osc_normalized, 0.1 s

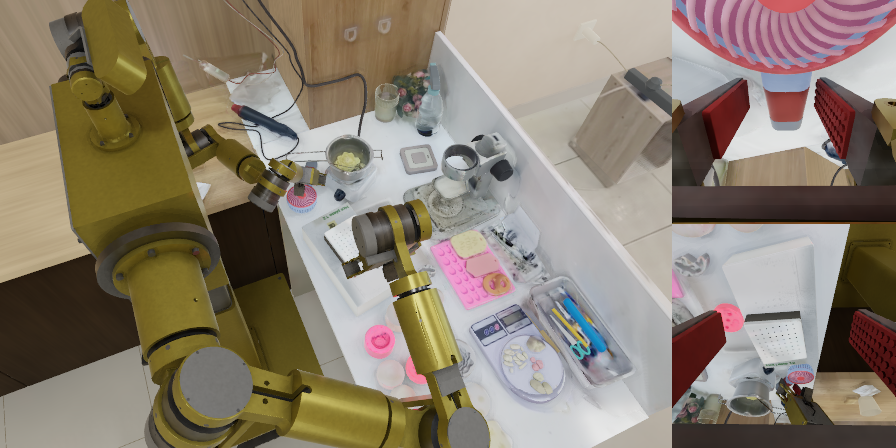R 371 -168 218, 0 31 -95, -100 0 0, 82. L 367 238 37, 31 48 -82, -84 55 0, 47. Camera 103 -609 1178, 21 50 -84, 92 -38 0

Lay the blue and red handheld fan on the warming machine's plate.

[0.000, 0.000, 0.000, 0.000, 0.000, 0.000, -0.99, 0.013, 0.011, -0.020, 0.000, 0.000, 0.000, -0.11]
